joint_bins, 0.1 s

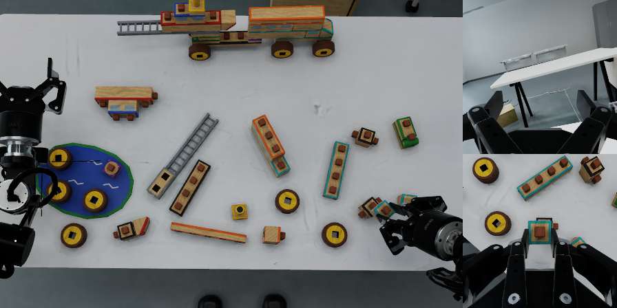R joints 15 -75 42 117 70 -31 -3, 285 -286 102, 37 31 -88, 63 -77 0, 31. L joints -29 36 -44 -60 -51 -28 -15, 568 405 218, 100 2 7, 4 -97 -25, 88. Camera 166 21 1005, 26 0 -97, -1 -100 0

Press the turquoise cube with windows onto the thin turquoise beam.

142 139 125 116 110 122 106 0 128 128 128 128 128 128 128 255
